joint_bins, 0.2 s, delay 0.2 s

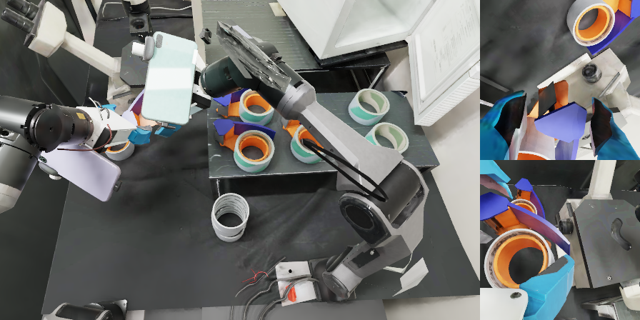R joints 35 101 -99 20 53 80, 410 70 220, 44 56 -71, 90 -26 35, 109. L joints -14 78 -77 6 61 -22, 392 155 192, 56 -12 -82, 56 79 26, 56. Camera -3 5 714, 45 -14 -88, -18 -98 7

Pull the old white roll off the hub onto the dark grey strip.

128 128 129 128 127 128 109 128 128 128 128 128 128 45
